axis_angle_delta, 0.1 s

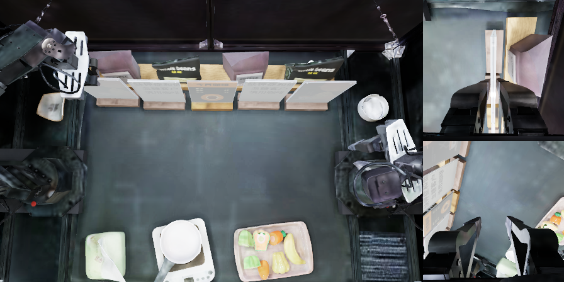R 56 -305 283, 15 39 -91, -88 -37 -31, 31. L 251 291 191, 2 -1 -100, 100 -1 2, 6. Camera 3 -1 865, 14 0 -99, 1 -100 0

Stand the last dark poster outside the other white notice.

right rotation: -0.37 0.52 -0.77 0.1; gripper: 3.2
left position: -0.1 0.3 -0.7; rotation: 0.46 0.84 0.30 1.5; gripper: 0.0
